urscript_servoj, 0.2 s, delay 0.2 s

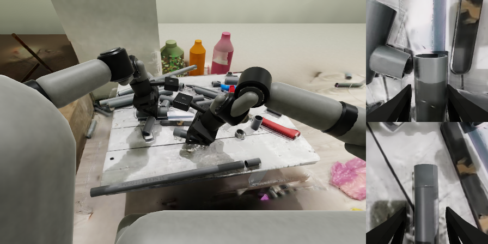R joints -40 40 -53 -130 49 69 -3, 412 30 19, 18 47 -86, 93 -37 0, 45. L joints -43 52 -43 -113 -7 43 -75, 517 153 20, 2 -25 -97, -100 -5 -1, 39. Torso joints 0. Base. Camera 64 58 440, 69 0 -72, 0 -100 0
servoj([-0.6936, 0.6903, -0.9218, -2.2659, 0.8624, 1.2059, -0.0484]) # right
rq_move(127) # right
servoj([-0.7585, 0.9122, -0.7506, -1.9780, -0.1180, 0.7471, -1.3157]) # left
rq_move(144) # left
set_torso([0.000])
set_base([0.000, 0.000, 0.0000])

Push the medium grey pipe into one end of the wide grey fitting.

servoj([-0.6943, 0.6903, -0.9218, -2.2633, 0.8661, 1.2059, -0.0484]) # right
rq_move(250) # right
servoj([-0.7585, 0.9106, -0.7506, -1.9764, -0.1186, 0.7450, -1.3134]) # left
rq_move(255) # left
set_base([0.000, 0.000, -0.0002])
